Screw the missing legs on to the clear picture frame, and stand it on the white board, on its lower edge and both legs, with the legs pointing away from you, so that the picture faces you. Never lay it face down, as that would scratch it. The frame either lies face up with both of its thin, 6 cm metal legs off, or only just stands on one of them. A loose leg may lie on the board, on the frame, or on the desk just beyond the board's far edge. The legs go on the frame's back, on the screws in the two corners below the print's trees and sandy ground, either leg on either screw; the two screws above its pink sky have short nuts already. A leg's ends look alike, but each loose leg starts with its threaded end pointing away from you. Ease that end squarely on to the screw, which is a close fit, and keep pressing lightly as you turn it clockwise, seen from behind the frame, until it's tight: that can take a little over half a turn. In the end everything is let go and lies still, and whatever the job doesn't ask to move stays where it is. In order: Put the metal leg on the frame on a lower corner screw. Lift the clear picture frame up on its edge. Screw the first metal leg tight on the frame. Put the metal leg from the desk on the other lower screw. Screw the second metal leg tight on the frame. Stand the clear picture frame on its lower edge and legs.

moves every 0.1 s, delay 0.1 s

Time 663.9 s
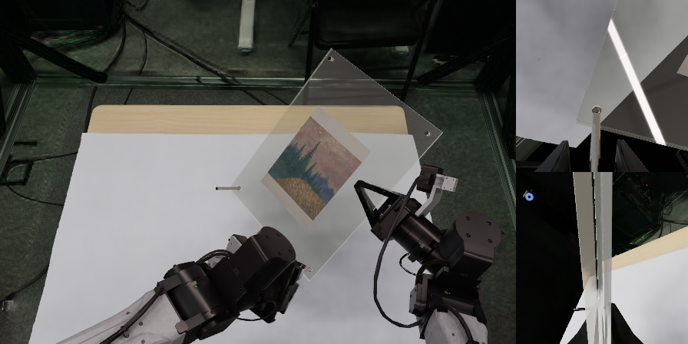C559 R541653337437509577555575536005 L516675304556575536536440571028

L498498502501499500495
L498498502501499500495
L499498502501499500495
L499499502
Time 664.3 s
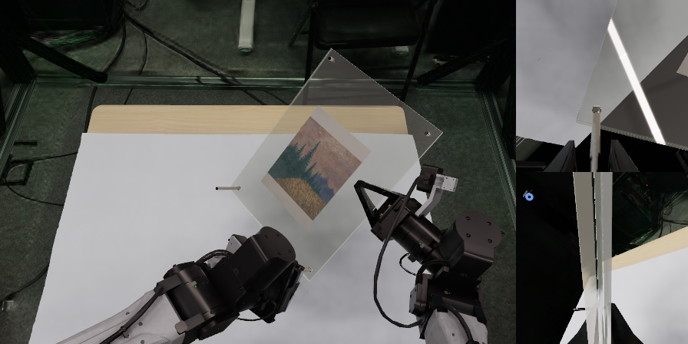C559 R541653337437509577555575536005 L516674304556575536536439571021

L499499502
L499500502
L499500502
L499500502
L499500502
L499500502500499500495
L499500502500499500495
L499500502500499500495
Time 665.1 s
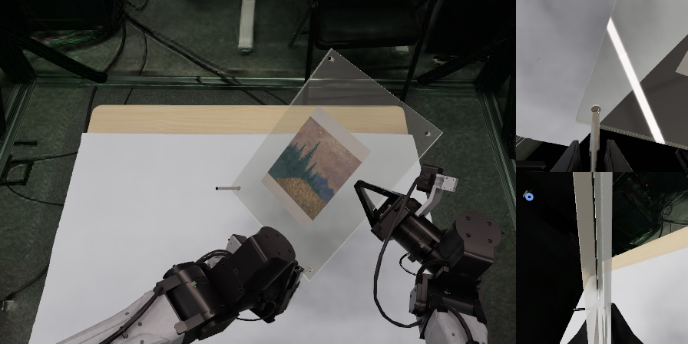C559 R541653337437509577555575536005 L516674304556575536536439571016

L499500501501500500495
L499499501501500500495
L499500501500500501495
L499500501500499501495
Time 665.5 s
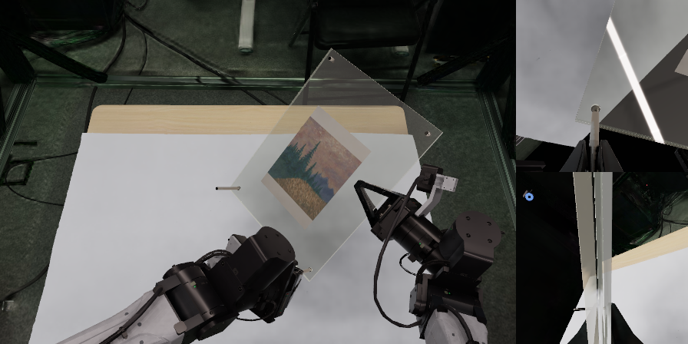C559 R541653337437509577555575536005 L516674304556575536536439571006

L500501501500500501495
L499502501500500500495
L499502501
L499502500
L500502500500500501509
L500502500
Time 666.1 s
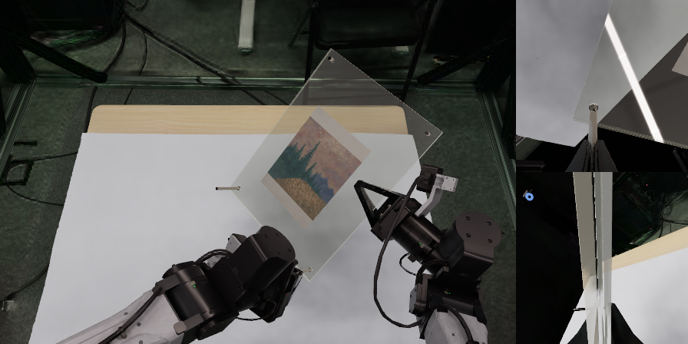C559 R541653337437509577555575536005 L516674304556575536536439571005

L500502501
L499502501
L499502501
L499502501
L499502501
L499502501
L499502501
L500502501
L500502500
hold
L500502501
L499502501
L501504502
R499500499 L503506503
R499500499499500501496 L505509503
L505509503
R499499499499499502496 L503508503
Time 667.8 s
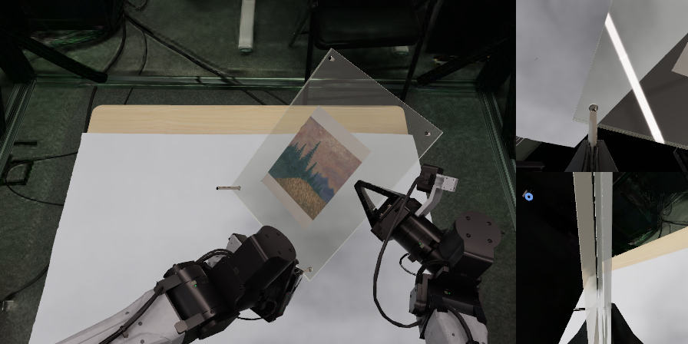C559 R541653338438509578556574536005 L516674305556575536535439571006

R498499498498499503496 L502507502
R497499498498498503496 L502507501
R497499498498498503496 L503507501
R498499498498499503496 L503507501
R498499498498499503496 L502507501508511506500
R498499498498499503496 L502507501516521511500
R498499498498499503496 L502507501523530515500
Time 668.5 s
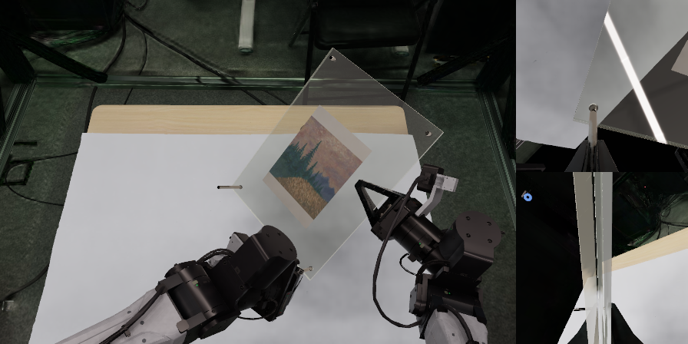C559 R541653338438509578556574536005 L516674305556575537542437565006

R498499498498498503496 L502507501527535518500
R498500498498498502496 L502507501529538519500
R497500498498498502496 L502507501530539520500
R497499498498498502496 L502507501531540520500
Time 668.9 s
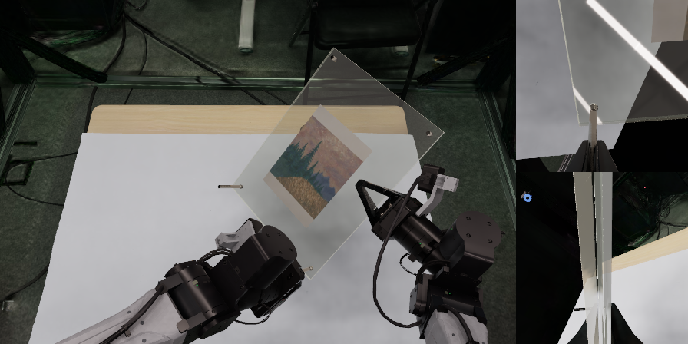C559 R542653338438509578556574536005 L516674305556575537569434530006

R497499498499498502496 L502506501531540520500
R497499498499498502496 L502506501531540520500
R496499497499497502496 L502506501531540520500
R496499497499498502496 L502506501531540520500
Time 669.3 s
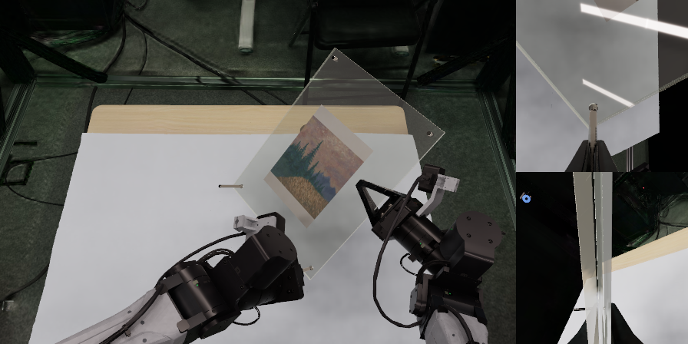C559 R542653338439509579557574535005 L516674305555575537583449478006

R496499498499497502496 L502506501531540520500
R496499498499497502496 L502506501531540520500
R496500498498497502496 L502506501531540520500
R496500498498497502496 L502506501531541520500
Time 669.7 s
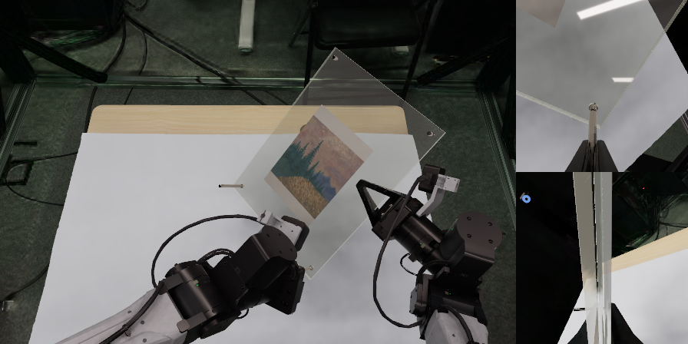C559 R542653338439509579557574535005 L516674306555575537576473442006

R496499498499497502496 L503506501531541520500
R496499498499497502496 L503506500531541520500
R496499498498497502496 L503506500530541520500
R496500498498497502496 L503506500530540520500
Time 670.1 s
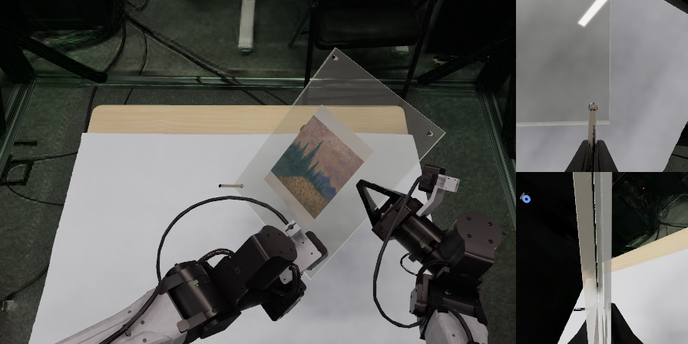C559 R542653338439509579557575535005 L516674306555575537546510412006

R496499498499497502496 L503506500530540519500
R496499498499497502496 L503506501522530514500
R496499498499497502496 L503506501514519509500
R496499498499497502496 L503506500507511505500
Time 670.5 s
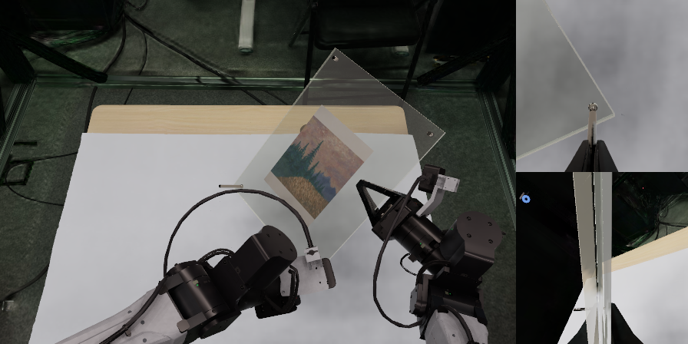C559 R542653338439509579557575535005 L516674306555575537520532407006

R496499498499497502496 L503506500503506502500
R496499498499497502496 L503506500502504501500
R496499498499497502496 L504506499501503501500
R496499498499497502496 L504506499
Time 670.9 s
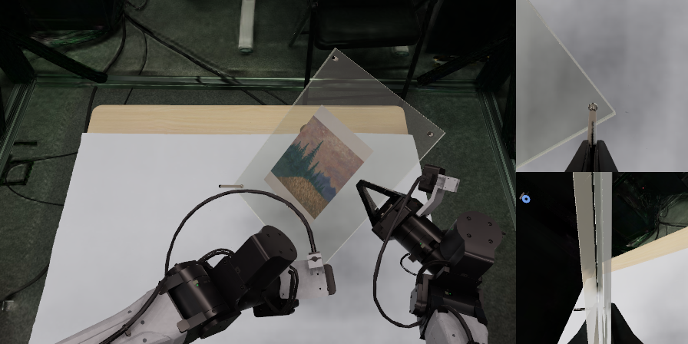C559 R542653338439509579557575535005 L516674306555575537516534407006

R496499498499497502496 L503506500
R496499498499498502496 L503506501
R496499498499498502496 L503506501
R496499498499498502496 L503506500
R496499498499498502496 L503506500
R496499498499498502496 L503506500
R497499498499498502496 L503506501
R497500498499498502496 L503506500
R497500498498498502496 L503506500
R497501498498498502496 L503506500
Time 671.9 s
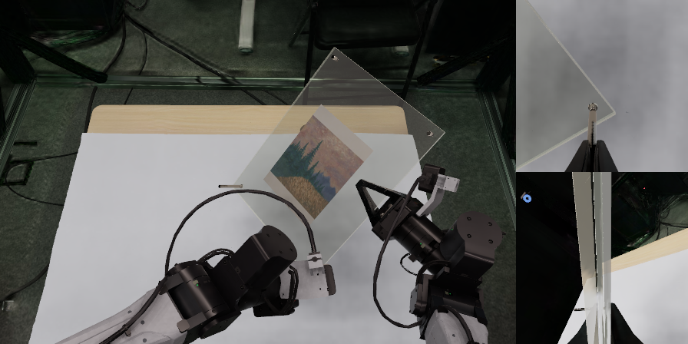C559 R542653338438509578556574536005 L516674306555575537516535408006

R497500498498498502496 L503506500
R497501498498498502496 L503506500
R497500498498498502496 L502506500
R497500498498498502496 L502506500
R498500499498499502496 L501505500
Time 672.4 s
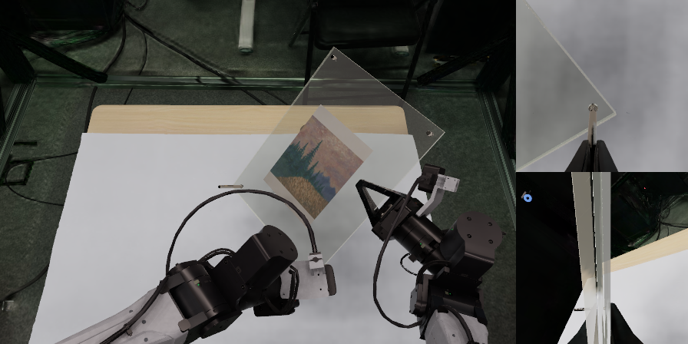C559 R542653338438509578557574536005 L516674306555575537515535408006

R498501499498499502496 L501505500
R497500499498499502496 L501505500
R498501499498499502496 L501505499
R498501499498499502496 L501505499
R498501498498499502496 L501505500
R498501498498499502496 L501505500
R498501499498499502496 L501505500
R498501499498499502496 L501505499
R498501499498499502496 L501505499
R497501498498498503496 L501505500
R496500498497498503496 L501505500
R496501497497498504496 L501505500
R496501497496497504496 L501505499
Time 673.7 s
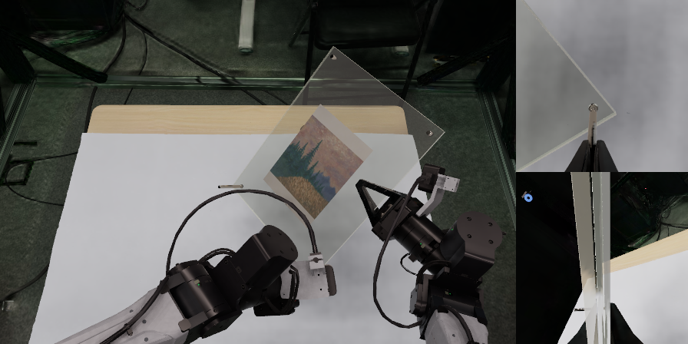C559 R542652338438508578557574537005 L516674306555575537515536408006

R496501497496497504496 L501505499506510505500
R496501497496498504496 L501505499514520510500
R496501497496498504496 L501505499520527513500
R496501497497498504496 L501505500523531515500
R496500497497498504496 L501505499525533516500
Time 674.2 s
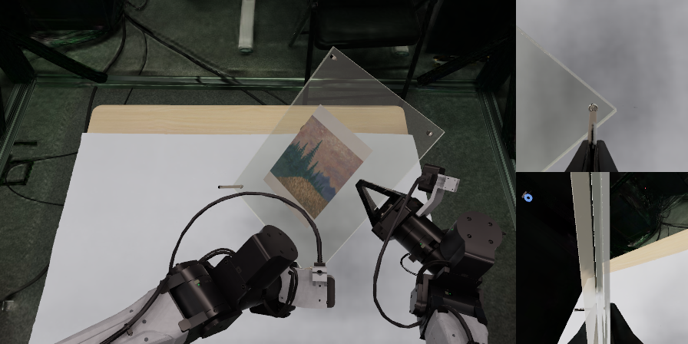C559 R542652338438509578556574537005 L516674306555575538487552416006

R496501497496498504496 L501505499525534517500
R496501497496498504496 L501506499526535517500
R496500497497498504496 L501506499526535517500
R496500497497497504496 L501506499526535518500
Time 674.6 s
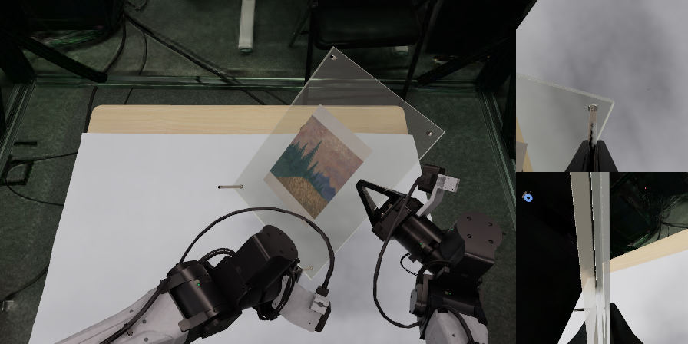C559 R542652338438509578556574536005 L516674306555575538456564437006

R496501497497497504496 L501506499526535518500
R496501497497498504496 L501506499526535517500
R496501497497498504496 L500506499525535517500
R496501497497498504496 L500506499518525513500
